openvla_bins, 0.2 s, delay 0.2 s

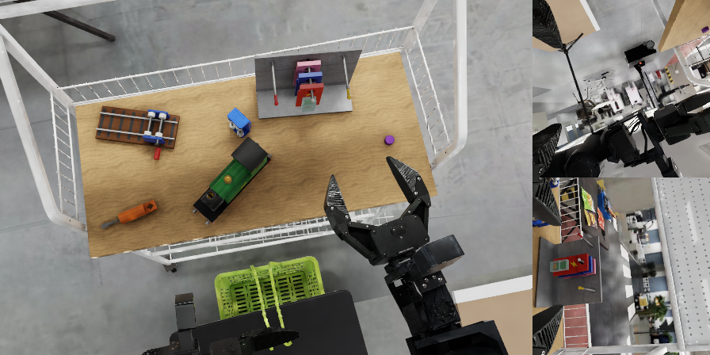R 139 -31 783, -35 -88 32, 93 -29 20, 94. L 77 270 812, 97 -19 15, 17 11 -98, 94. Camera 979, 0 -23 -97

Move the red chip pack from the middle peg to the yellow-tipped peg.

120 113 113 108 137 134 209 128 128 128 128 128 128 255
